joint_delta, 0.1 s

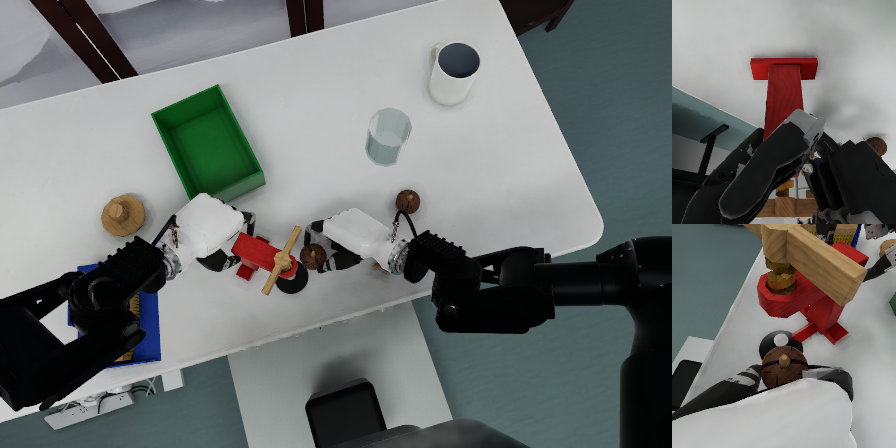R joints 47 -27 2 98 -79 -21 -24, 352 -19 52, -16 74 -65, 97 22 1, 42, tips -18 134 187, -13 186 188, -25 143 149, -46 147 143, -68 151 138. L joints -88 35 23 -95 78 3 8, 387 86 98, -32 -37 -87, 76 -65 0, 36, tips 44 114 189, 44 187 193, 49 130 148, 69 135 140, 89 138 129. Camera 191 -17 810, 26 -7 -96, -26 -96 0

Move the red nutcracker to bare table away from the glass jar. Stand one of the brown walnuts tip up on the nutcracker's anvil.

R503518495505489494471483t500499500i500501500 L500500500500500500500482t500500500i500499500
